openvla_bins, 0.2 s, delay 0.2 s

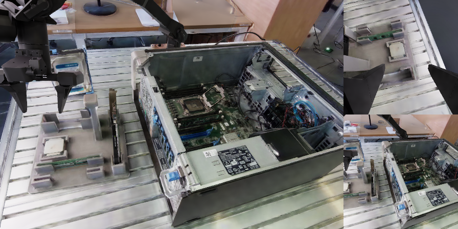R -310 -16 507, -4 96 27, -100 -2 -9, 78. Camera 487, 11 -68 -72

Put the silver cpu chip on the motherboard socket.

128 130 128 127 126 128 233
